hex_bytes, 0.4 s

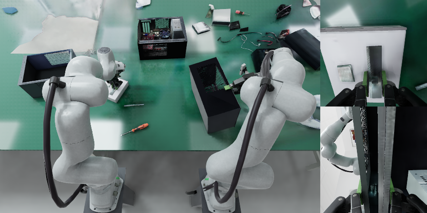R 345 891 591, -97 18 -19, 18 98 3, 44. L -326 1111 770, -4 100 -1, 90 3 -43, 25. Camera 1169, -1 88 48, 100 1 0

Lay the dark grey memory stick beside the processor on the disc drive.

800800800800800800F448007FF7FC7F78037F4FF5
